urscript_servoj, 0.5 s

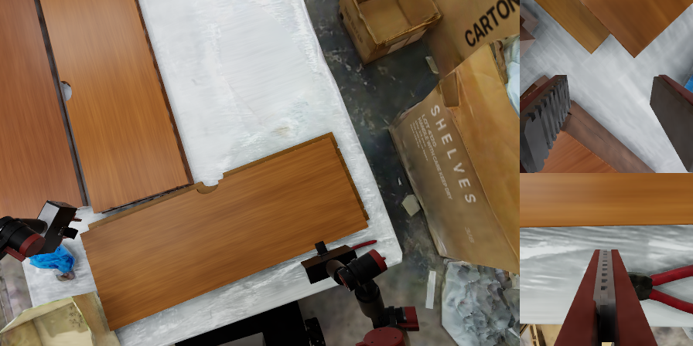R joints 98 -69 -85 -132 30 133 10, 188 -363 80, 10 1 -99, 8 -100 0, 0. L joints -6 61 29 -80 -101 65 83, 483 349 82, -1 -1 -100, -76 64 0, 47. Camera 326 -212 1191, 14 -4 -99, -28 -96 0
servoj([1.7132, -1.1979, -1.4811, -2.3087, 0.5157, 2.3205, 0.1767]) # right
rq_move(255) # right
servoj([-0.1030, 1.0593, 0.5049, -1.3990, -1.7592, 1.1416, 1.4507]) # left
rq_move(84) # left

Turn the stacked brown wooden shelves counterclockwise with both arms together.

servoj([1.5788, -1.1749, -1.5369, -2.2023, 0.4614, 2.0707, 0.1579]) # right
servoj([-0.0133, 1.0897, 0.5402, -1.3459, -1.7175, 1.0586, 1.4506]) # left
